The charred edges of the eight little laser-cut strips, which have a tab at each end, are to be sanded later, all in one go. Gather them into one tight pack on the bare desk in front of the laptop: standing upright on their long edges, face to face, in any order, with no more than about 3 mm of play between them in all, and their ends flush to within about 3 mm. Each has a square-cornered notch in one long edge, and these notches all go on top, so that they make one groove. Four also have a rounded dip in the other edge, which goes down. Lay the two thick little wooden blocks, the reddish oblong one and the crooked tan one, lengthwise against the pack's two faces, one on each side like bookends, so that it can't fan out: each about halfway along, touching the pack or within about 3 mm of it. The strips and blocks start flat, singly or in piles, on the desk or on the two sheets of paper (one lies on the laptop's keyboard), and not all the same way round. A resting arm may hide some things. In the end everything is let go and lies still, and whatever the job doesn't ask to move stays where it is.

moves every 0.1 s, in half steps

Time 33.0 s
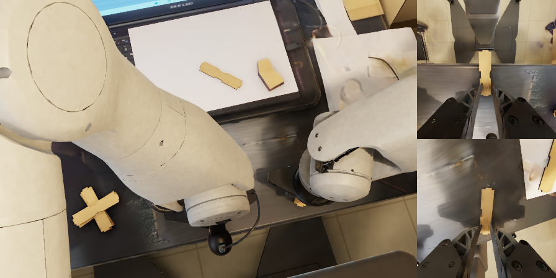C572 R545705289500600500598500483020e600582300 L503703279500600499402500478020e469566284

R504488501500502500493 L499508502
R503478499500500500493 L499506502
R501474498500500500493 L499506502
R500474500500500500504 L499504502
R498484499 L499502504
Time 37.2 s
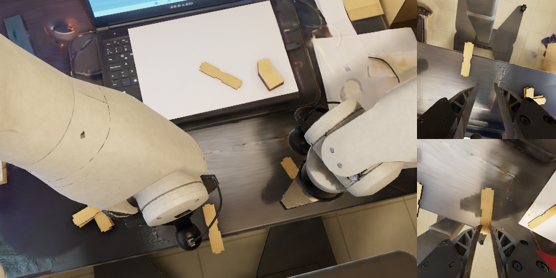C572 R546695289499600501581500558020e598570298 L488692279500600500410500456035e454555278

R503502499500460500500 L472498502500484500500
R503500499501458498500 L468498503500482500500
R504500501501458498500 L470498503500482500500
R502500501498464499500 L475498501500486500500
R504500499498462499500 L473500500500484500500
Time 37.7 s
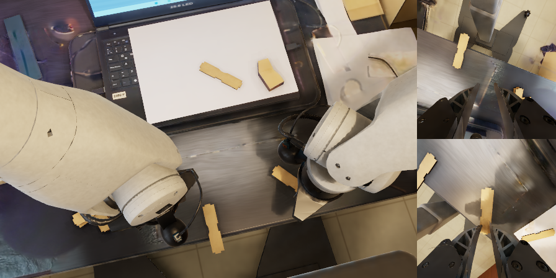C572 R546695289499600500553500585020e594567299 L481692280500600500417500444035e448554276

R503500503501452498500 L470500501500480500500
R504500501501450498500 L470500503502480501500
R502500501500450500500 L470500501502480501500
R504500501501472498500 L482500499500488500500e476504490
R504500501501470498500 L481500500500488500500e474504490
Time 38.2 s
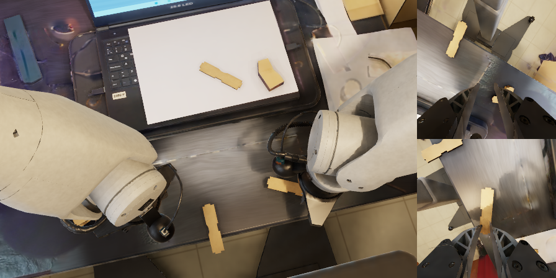C572 R546695289499600500520500598020e590564300 L475692280500600500426500433035e442554273

R502500501500450500500e485488502 L475500501501482498500
R506500500501442498500e477484501 L469502499500476500500
R506500500501456498500 L475500501500480500500
R504500499499452497500 L477500501500480500500
R503500499498438499500 L472500502500476500500
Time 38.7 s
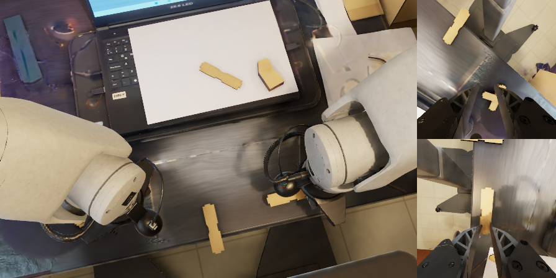C572 R545695289499600500466500594020e583560301 L469692279500600499440500420035e435555270

R505500504501434498500 L470502501500474500500
R495498503501460498500 L474502502502478501500
R484494499501486498500 L480502504502482501500
R473492500502490501500 L483500501500482500500
R473490498500490500500 L482500503500482500500
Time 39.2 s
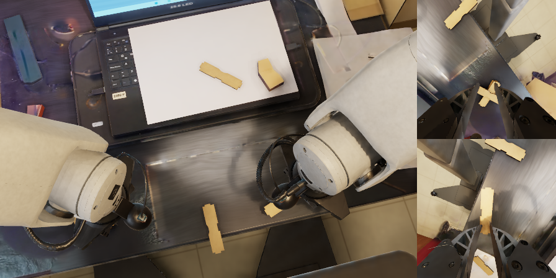C572 R541694289499600500442499581020e574556301 L464692279500600499456500410035e429556266

R476492497500492500500 L484502504502486501500
R475494499500490500500e487500502 L484502504502484501500
R473496498500486500500 L483502501500482500500
R471496499500482500500 L483504501500482500500
R471496497501482498500 L482504503500480500500
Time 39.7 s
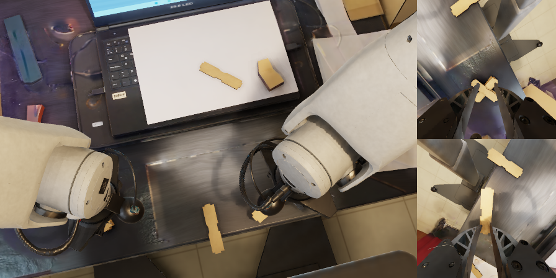C572 R535693288500600500432500573020e568555301 L460692280500600500470500404035e425557263

R479496500500488500500 L487502500500486500500
R479498500500488500500 L485502502502486501500
R475498499500484500500 L483504501500480500500
R471498497500480500500 L484504499500478500500
R477500499500484500500 L485504502499482502500
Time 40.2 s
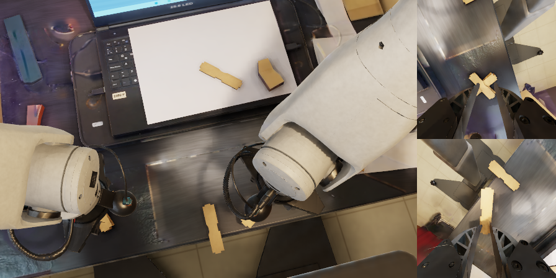C572 R529692287499600500422500563020e562555301 L457693280500600500486500401035e421559260

R475502499500482500500 L485504500500480500500
R473502498500478500500 L485506502500476500500
R471502497500476500500 L484506499500474500500
R471506497500474500500 L483506501500472500500
R471508497500474500500 L483504501500470500500
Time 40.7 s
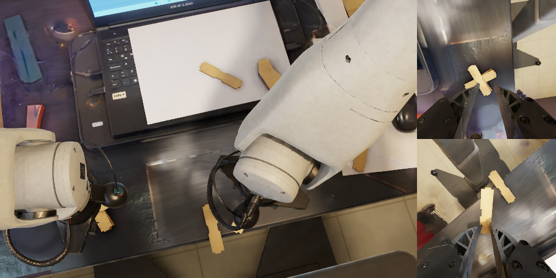C572 R522693286499600500411499545020e554555300 L453694280500600500509500400035e416561257

R478506497501478498500 L487504502502476501500
R482508499501478498500 L489504501502476501500
R482508499500476500500e479508500 L489506501500474500500
R484508499500478500500e484508499 L489506501500474500500
R490506499500488500500 L493504502500486500500e484516485
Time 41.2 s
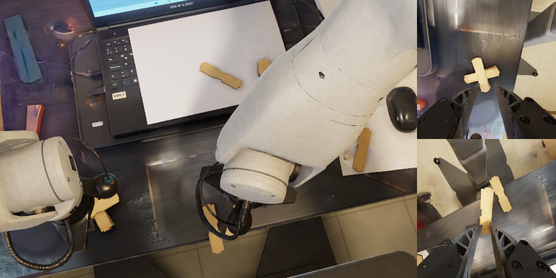C572 R517695286499600500404499527020e548556299 L450695280500600500530500405035e412564253

R490506499500488500500 L494502500500486500500e484514485
R488506498500482500500 L492504500500480500500
R490508499500482500500 L491504501500478500500
R492506500501486498500 L493504502500482500500
R494506500501486498500 L494504500500488500500
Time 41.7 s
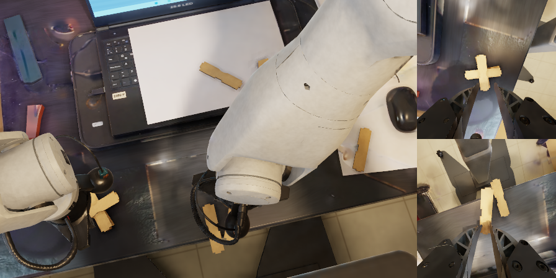C572 R514696285499600500401499513020e543557298 L449695280500600500545500411035e409568249

R492506500500484500500 L492504500500490500500
R494506500500484500500 L491502501500488500500
R495506503501484498500 L491502501500488500500e502496501
R497504503501488498500 L494502500500492500500e505492506
R497506501500488500500 L494502500
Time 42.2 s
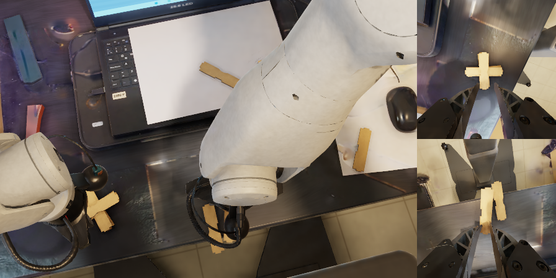C572 R512697285499600500400499499020e540557297 L447696280501600500552499415035e408568249

R496506501500484500500
R496506501501482498500
R495506503501484498500e499510504
R495506503501486498500e506512508
R492506500500488500500
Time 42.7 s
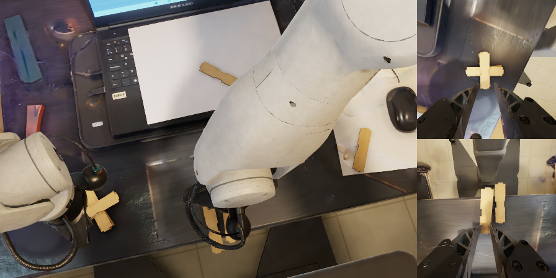C572 R511699285500600500401500485020e539559297 L447696280500600500552500415035e409568249

R492506500500488500500 Le508492509
R496506501500492500500 Le510490509
L497498503
Re507504504
Re507504504
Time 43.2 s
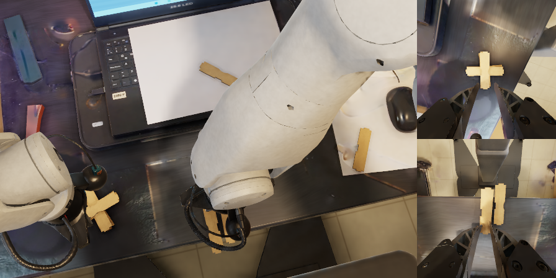C572 R510700285499600500402499479020e538560297 L447696280500600500552500415035e410567250

hold
hold
hold
hold
R492502493500498500500 L500510500
R481506488500496500500 L500518500
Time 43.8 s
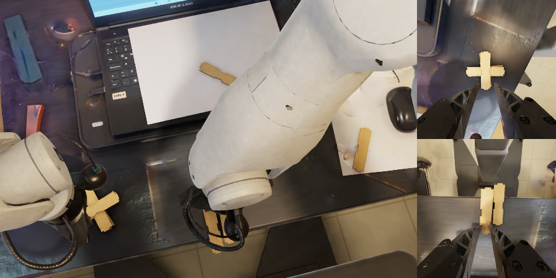C572 R509700285499600500402500479020e538560298 L447697280500600500552500415035e410567250

R483506488 L501516498
R482506490500496500500 L502514501
R479508487500494500500e500522508 L501516503
R481508488e503524511 L500516500502502501500
R485506489498498499500 L501512498
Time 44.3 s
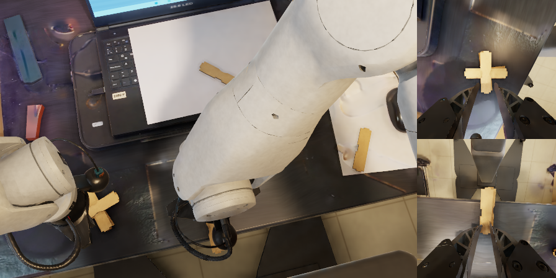C572 R504702282500600500403500475020e536564298 L447701280500600500552500415035e410570253

R487506494 L503510499
R493506496 L500508500
R499506497 L501508503
R501506498 L501506503
R502506501e508512509 L502506501
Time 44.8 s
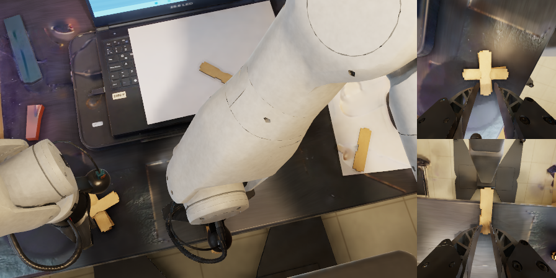C572 R503703281500600500403500475020e535566298 L447702280500600500552500414035e410571254

R502504501500498500516e510510507 L500504500500500500478
R498502499499500502516 L500502500500500500478
R500500500500500500510 L502500501500500500488
L502500501500500500494
L502500501500500500494
L500500500500500500494
R500490500 L500494500500500500504
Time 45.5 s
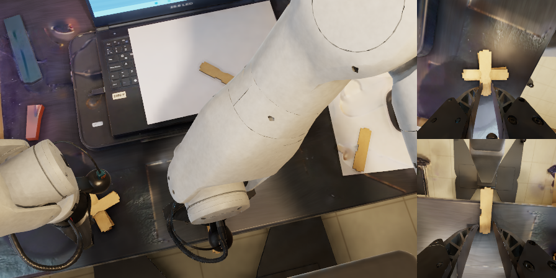C572 R503703281500600500403500474035e536567299 L447703280500600500552500414020e411571254

R500480500 L500488500
R500472500 L500480500e504480495
R501470498 L501476498e502478492
R500470500 L500474500
R500480500 L500482500
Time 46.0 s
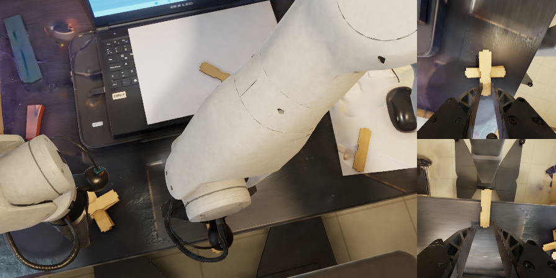C572 R503697281500600500403500474035e538562298 L447698280500600500552500414020e411567252

R502492501 L499488502
Re511502505 L501490498
Re511504505 L499488497
L499488497
L500490500
